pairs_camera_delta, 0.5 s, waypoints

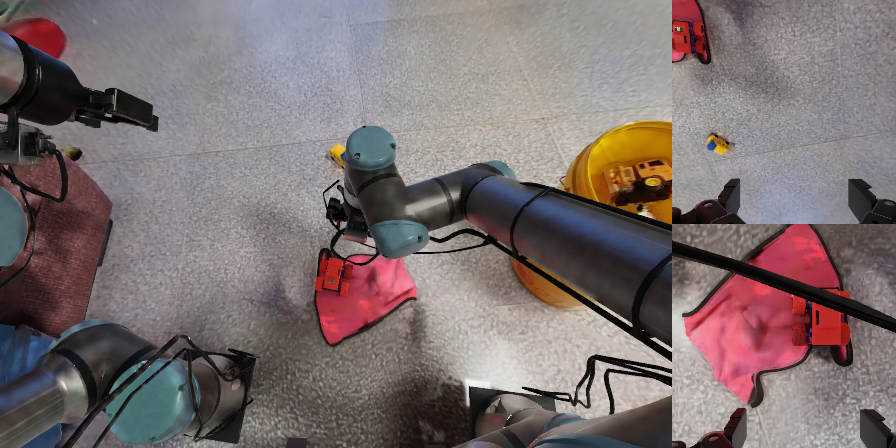R 53 10 756, 1 40 92, -97 -20 9, 87. L -313 -152 479, 10 -2 99, -99 -8 10, 87. Camera 876, -6 -43 -90

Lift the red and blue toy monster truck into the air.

R: position x=-58 y=+86 z=+37 rotation rx=-2.4 ry=+3.4 rz=-1.3
